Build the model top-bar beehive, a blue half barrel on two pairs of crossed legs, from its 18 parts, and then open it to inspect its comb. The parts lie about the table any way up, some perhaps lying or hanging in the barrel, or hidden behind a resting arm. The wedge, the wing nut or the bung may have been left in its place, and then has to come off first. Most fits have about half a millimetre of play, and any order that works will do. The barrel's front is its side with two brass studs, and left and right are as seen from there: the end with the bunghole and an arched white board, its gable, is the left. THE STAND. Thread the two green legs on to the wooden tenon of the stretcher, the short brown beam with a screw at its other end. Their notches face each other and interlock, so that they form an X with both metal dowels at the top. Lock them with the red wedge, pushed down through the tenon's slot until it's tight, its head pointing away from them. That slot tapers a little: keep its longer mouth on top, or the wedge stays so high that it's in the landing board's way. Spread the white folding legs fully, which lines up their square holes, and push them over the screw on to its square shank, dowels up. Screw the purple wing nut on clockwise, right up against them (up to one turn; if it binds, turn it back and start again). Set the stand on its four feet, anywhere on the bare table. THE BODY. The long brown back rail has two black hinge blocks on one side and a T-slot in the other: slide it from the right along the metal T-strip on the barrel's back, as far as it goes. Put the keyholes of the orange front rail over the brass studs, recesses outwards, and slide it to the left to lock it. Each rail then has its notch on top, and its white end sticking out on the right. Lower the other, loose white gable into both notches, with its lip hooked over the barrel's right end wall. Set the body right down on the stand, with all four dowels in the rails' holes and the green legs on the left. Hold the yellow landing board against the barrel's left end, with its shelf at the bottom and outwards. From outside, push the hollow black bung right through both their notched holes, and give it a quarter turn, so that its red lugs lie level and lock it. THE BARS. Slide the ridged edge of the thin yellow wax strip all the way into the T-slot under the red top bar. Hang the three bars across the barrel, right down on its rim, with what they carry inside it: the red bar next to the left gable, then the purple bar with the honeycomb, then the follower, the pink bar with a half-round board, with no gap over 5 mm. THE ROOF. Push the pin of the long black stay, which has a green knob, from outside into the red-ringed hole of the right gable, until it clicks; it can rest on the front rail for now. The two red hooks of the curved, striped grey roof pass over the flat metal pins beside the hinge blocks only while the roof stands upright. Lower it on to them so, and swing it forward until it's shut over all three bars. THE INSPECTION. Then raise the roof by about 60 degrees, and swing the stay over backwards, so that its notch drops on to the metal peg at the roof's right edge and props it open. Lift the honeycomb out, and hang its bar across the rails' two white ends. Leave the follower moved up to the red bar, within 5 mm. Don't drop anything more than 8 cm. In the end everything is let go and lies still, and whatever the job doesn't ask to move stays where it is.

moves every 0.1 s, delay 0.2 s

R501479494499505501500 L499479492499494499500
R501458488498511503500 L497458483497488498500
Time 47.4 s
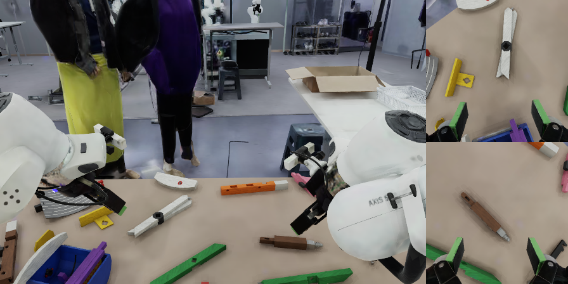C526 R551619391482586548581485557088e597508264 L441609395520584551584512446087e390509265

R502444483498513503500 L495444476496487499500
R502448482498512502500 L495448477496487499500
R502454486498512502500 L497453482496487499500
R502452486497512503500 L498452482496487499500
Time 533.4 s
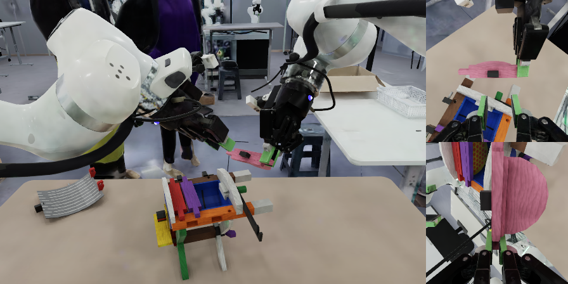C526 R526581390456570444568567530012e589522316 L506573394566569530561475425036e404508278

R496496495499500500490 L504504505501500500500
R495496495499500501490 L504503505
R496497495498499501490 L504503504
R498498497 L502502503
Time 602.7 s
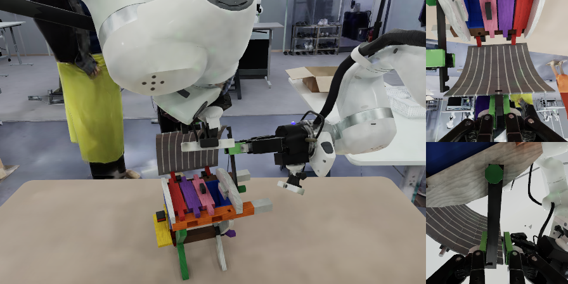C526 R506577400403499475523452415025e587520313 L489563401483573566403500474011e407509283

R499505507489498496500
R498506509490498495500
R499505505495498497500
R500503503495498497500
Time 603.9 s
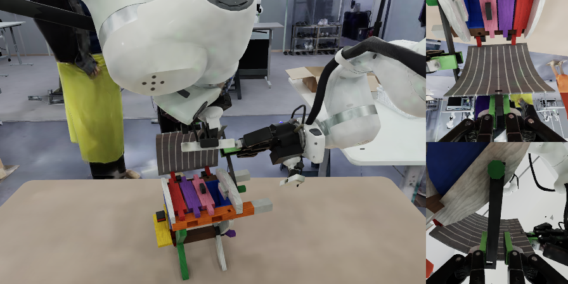C526 R504581405405504470518429432025e585526320 L489563401483573566403500474011e407509283

hold
hold
hold
hold
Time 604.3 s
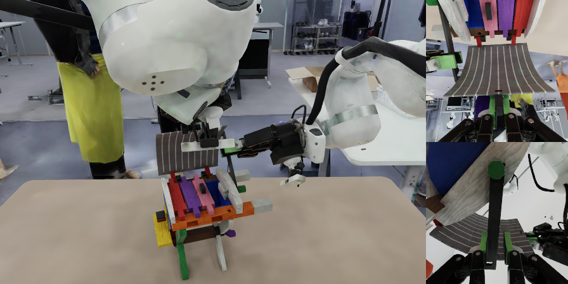C526 R504581405405504470518429432025e585526321 L489563401483573566403500474011e407509283

hold
R499503502497498496500
R498505505494496492500
R497505507493495491500
R498505506493495492500
R499504503495497495500
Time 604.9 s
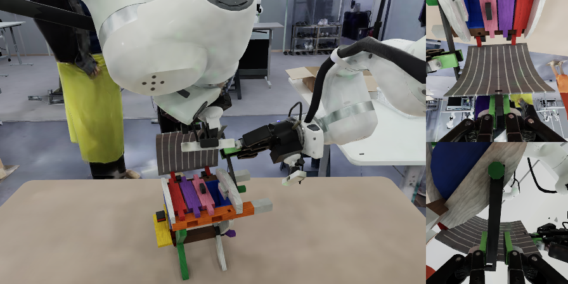C526 R504583407407510465515422439025e584528323 L489563401483573566403500474011e407509283

R500504503496498495500
R499505503495498493500
R499504503496497494500
R499502502498498498500
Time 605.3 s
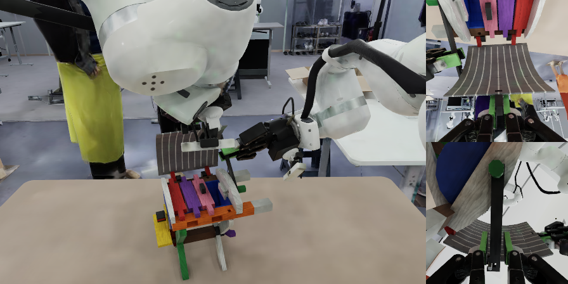C526 R504585408409515460510417445025e583531326 L489563401483573566403500474011e407509283

hold
L500500499501500500490
L501501498502500501490
L500501498
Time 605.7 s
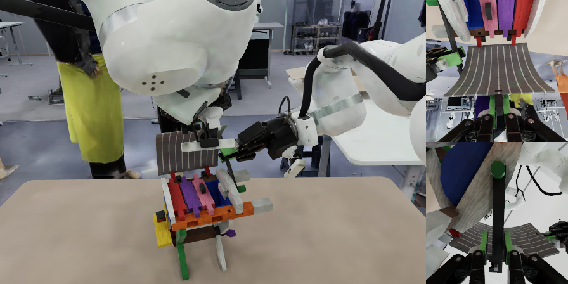C526 R504586408411516458509416447025e582533327 L489563401483573566403500474011e407509283

hold
hold
hold
hold
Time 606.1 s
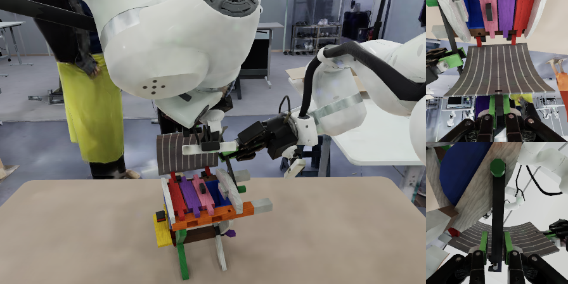C526 R503585408410516459509416447025e582533327 L489563400482572567403500474011e407509282

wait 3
L500500500500500500514
L500500500500500500512
L500500500500500500512
hold
hold
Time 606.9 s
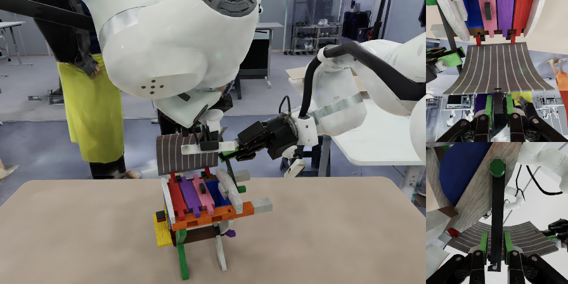C526 R503585408410516459509416447025e582533327 L489563400482572567403500474023e407509282

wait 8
R509499505 L502494495
R516497508 L503489490
R514497507 L502491491
R511499505 L500493492
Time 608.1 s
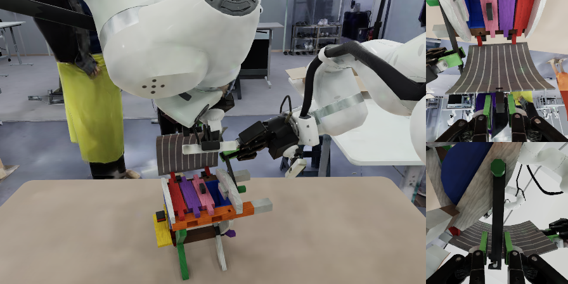C526 R506585410410516459509416447025e583533328 L490561399483572567403500475023e407509282

R508500505 L501495493
R512498506 L501493492
R511499504 L500494493
R504501501 L500496495
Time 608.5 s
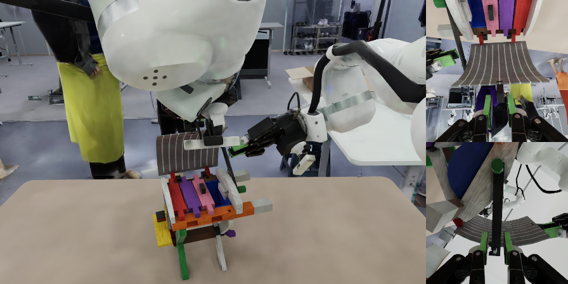C526 R511584412410516459509416447025e584534329 L491558396482572567403500475023e407509280

L501496494
L501494493
L500494493
L500495494
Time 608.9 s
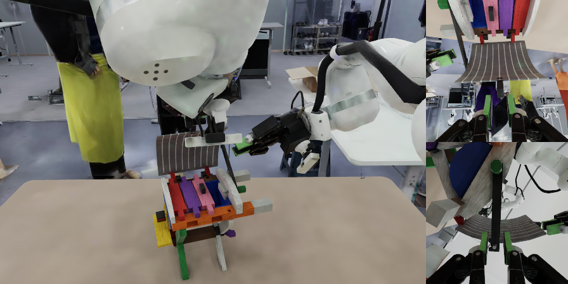C526 R512584412410516459509416447025e585534330 L491556394482572567403500475023e406509279

L500497496
L499498497
L498500498
L499500499
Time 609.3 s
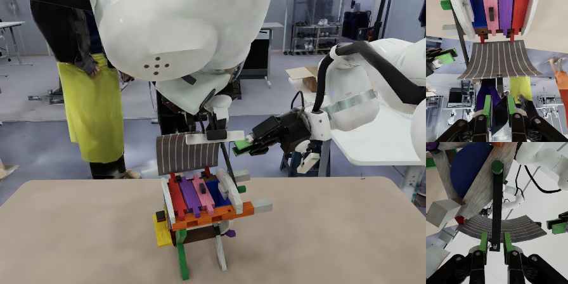C526 R512584412410516459509416447025e585535330 L491555393482572567403500475023e406509278

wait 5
L499506487492500498500
L500512476484500495500
L499518474481500494495
L499523479482499495495
L501531483482499495495
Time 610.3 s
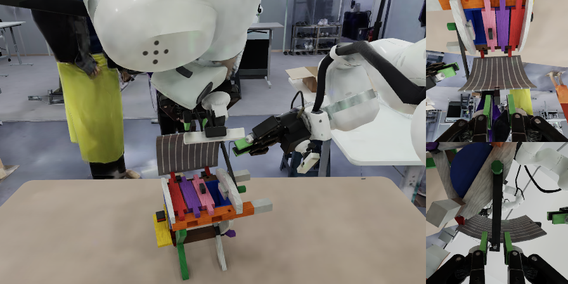C526 R512584412410516459509416447025e585535330 L491559385486584553403501474021e406509278

L502531485481500494500
L501532488481500494500
L500533489482500495500
L501532491484500495500
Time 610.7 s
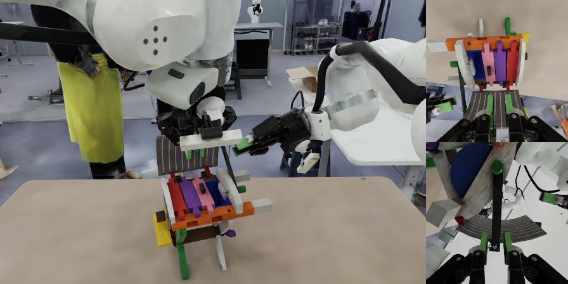C526 R512584412410516459509416447025e585535330 L491572379493596527404501473017e406509281

L501526493486500495500
L500520495489500496500
L500511497494500499500
L501510499497500500500
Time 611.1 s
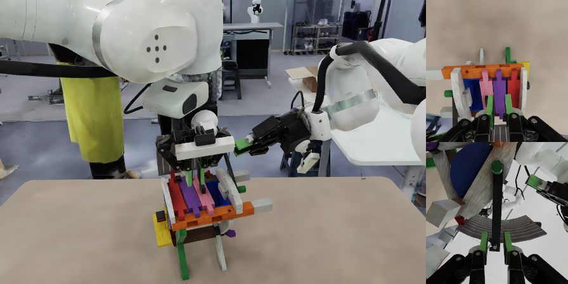C526 R512584412410516459509416447025e585535330 L491584376499600507404501473017e407509286

L500509499
L500512499498500499500
L501511500
L500508501498500499500
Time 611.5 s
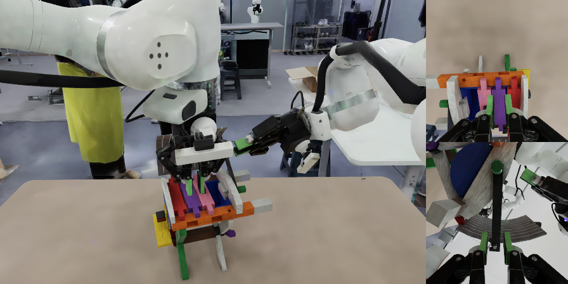C526 R512584412410516459509416447025e585535330 L491588375500600503404501473017e407510288

L500508500
L500508500498499499500
L500508500
L500506501
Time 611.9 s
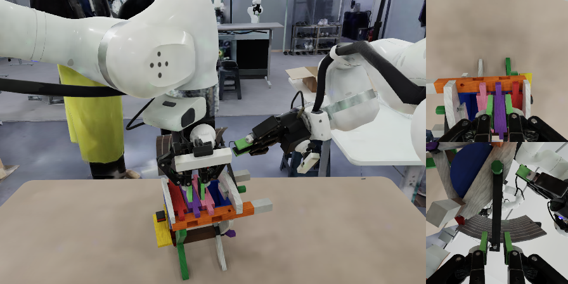C526 R512584412410516459509416447025e585535330 L491591375501600501404501473017e407510289

L501503501
hold
hold
hold
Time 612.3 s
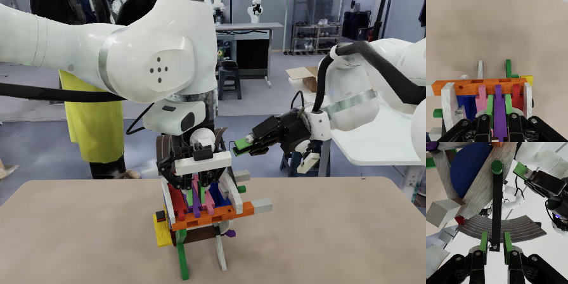C526 R512584412410516459509416447025e585535330 L491592375501600500404501472017e407510289

L501507500
L501512499500501500500
L500511500
L500507500
L499506500
L499509500
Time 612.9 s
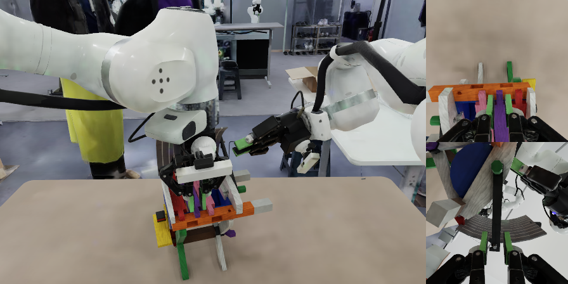C526 R512584412410516459509416447025e585535330 L492596375501600500404501473017e408510290

L500506501
L500505501
L500505500
L500508500
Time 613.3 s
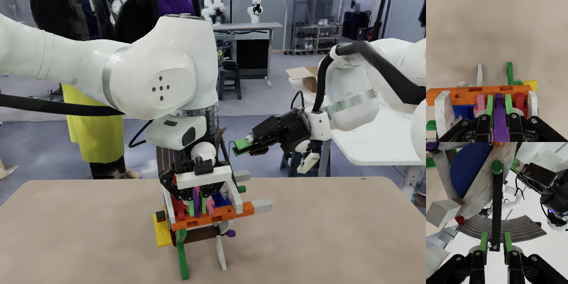C526 R512584412410516459509416447025e585535330 L492598375501600500404501473017e408510290

L500506500
L500502501
hold
L499500500500500501484
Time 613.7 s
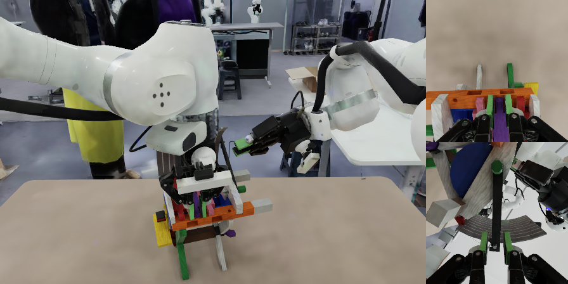C526 R512584412410516459509416447025e585535330 L492600375501600500404501473017e408510290

L499501500500500501484
L500500500500499500487
L500500500500499500491
L500500500500500500491
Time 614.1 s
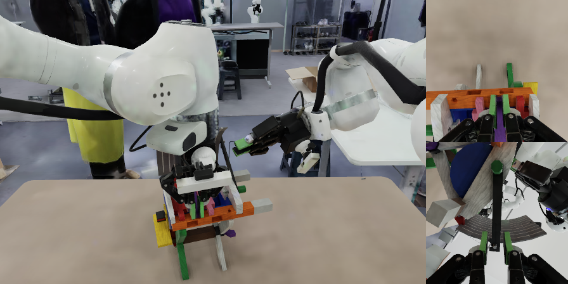C526 R512584412410516459509416447025e585535330 L492600375501600500404501473010e408510291

L500500500500500500491
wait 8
R510500511
R520500523
R525500527
R515499517
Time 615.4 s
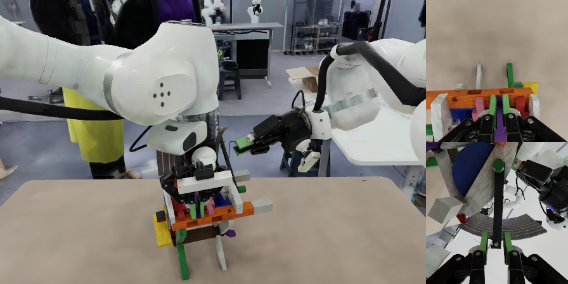C526 R516584417410517459509416447025e586537332 L492600375501600500404501473010e408510291

R508498513
R508498513
R512499514
R510500510
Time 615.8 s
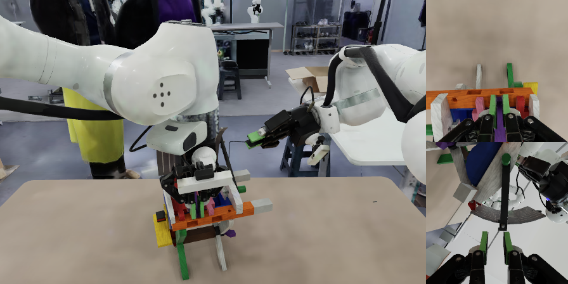C526 R522584423410517459509416447025e589544338 L492600375501600500404501473010e408510291

R504499508
R503499507
R505499506
R505499506
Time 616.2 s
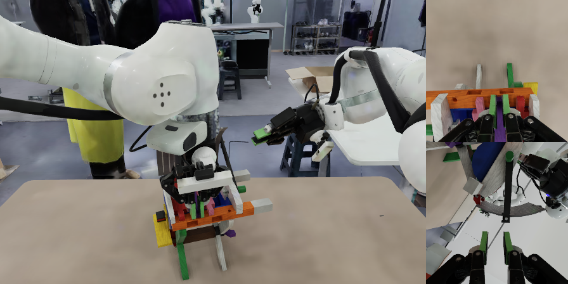C526 R525584427410516459509416447025e591549341 L492600375501600500404501473010e408510291

R504498506
R503499506
R502500503
hold
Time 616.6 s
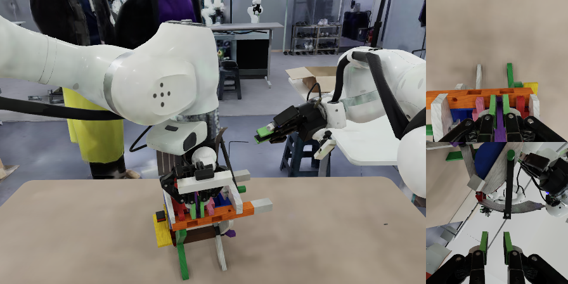C526 R527584429410516459509416447025e592551342 L492600375501600500404501473010e408510291

R498499500
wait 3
L500493500
L501486500
L501476500500501500491
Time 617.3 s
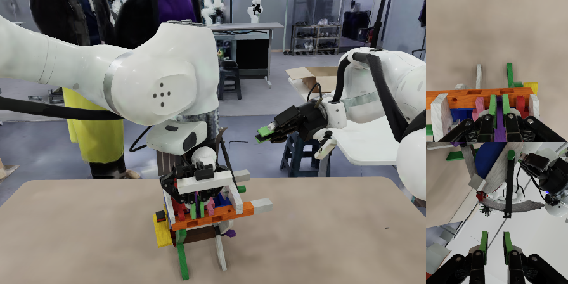C526 R527584429410516458509416447025e593553343 L492600375501600500404501473010e408510290

L501471499
L504468494
L508468490
L517471481
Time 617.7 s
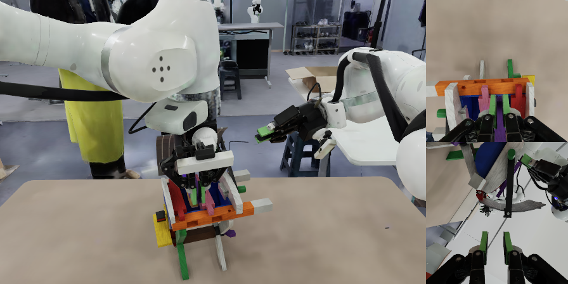C526 R527584430410516459509416447025e592553343 L493588374501600500404501473010e408510289

L522473476
L530484485
L533492499
L531499508
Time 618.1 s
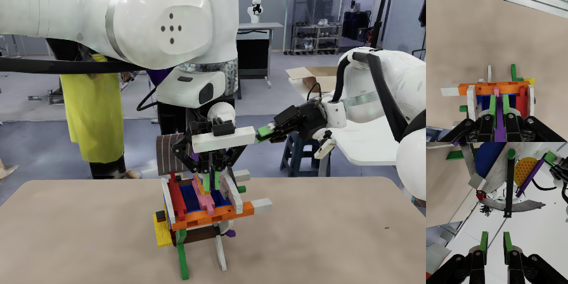C526 R527584430410516459509416447025e592552343 L502577366502600501404502474010e409511290

L530498509
L530495508
L532498509
L527509517
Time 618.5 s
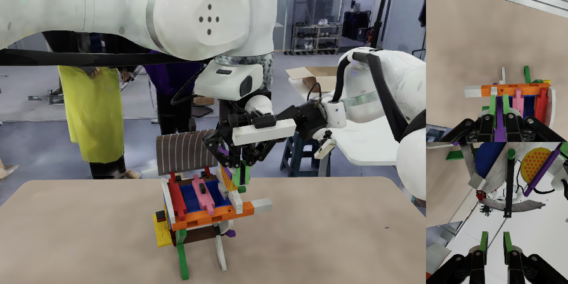C526 R527584429410516459509416447025e592552343 L515577369502600500404502473010e416515300

L520515523
L513514520
L507514516
L501513514
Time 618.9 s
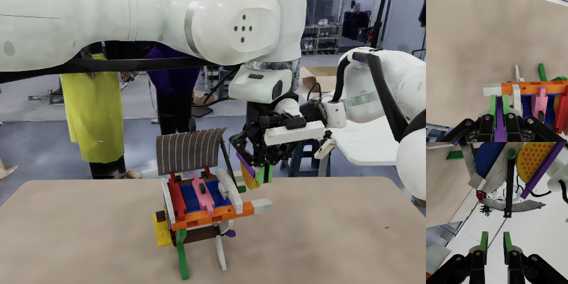C526 R527584429410516459509416447025e592552343 L525583377501600499404501473010e423521310

L499515515
L500514512
L500506506
L499504503
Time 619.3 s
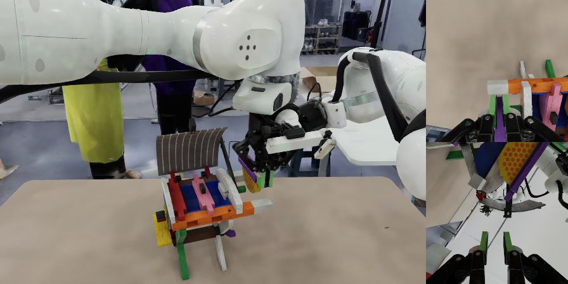C526 R527584429410516459509416447025e592552343 L525589382501600500404501473010e425524314

L499506502
L499509502
L500508502
L499506502
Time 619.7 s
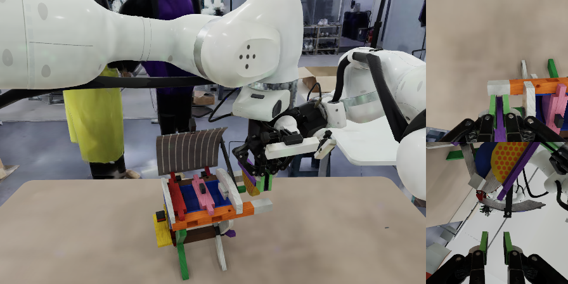C526 R527584429410516459509416447025e592552343 L525592383501600500404501473010e425525315

L499506503
L499507503
L500505502
hold
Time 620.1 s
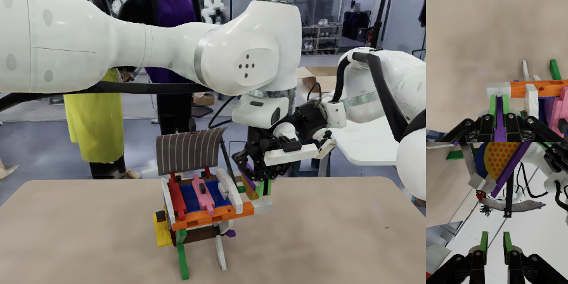C526 R527584429410516459509416447025e592552343 L525595384501600500404501473010e425525315

hold
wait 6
L499503500
L499506500
L499508500
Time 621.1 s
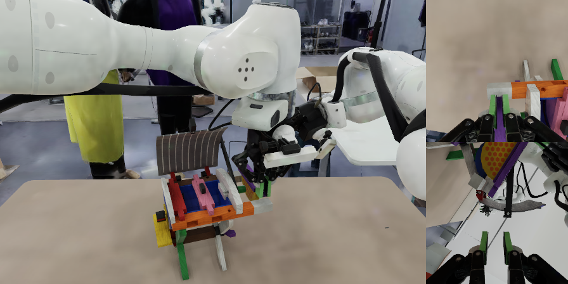C526 R527584429410516459509416447025e592552343 L525596384501600500404501473010e425525315

L499508500500501500491
L499505500
L500504500
L500505500
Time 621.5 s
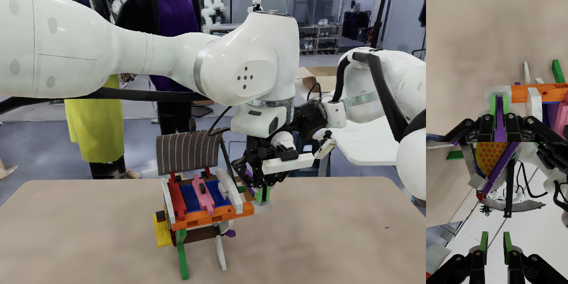C526 R527584429410516459509416447025e592552343 L524599384501600500403501474010e425525315

L500505500
L500503501
hold
hold
